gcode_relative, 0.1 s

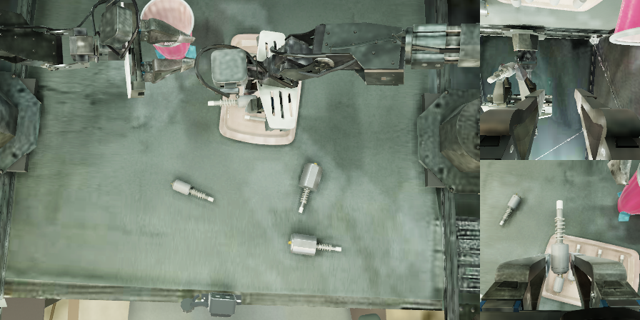R 22 -36 157, -5 44 -89, 99 12 0, 21. L 99 66 177, 14 -97 -22, 99 15 -1, 34. Camera -225 -29 930, 19 0 -98, 4 -100 0

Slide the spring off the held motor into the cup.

T1 G91 G1 X3.0 Y-4.2 Z2.5 A0.0 B-0.2 C-0.9 S8.2
T2 G91 G1 X-5.1 Y-3.6 Z1.0 A-0.6 B0.0 C-0.7 S34.0
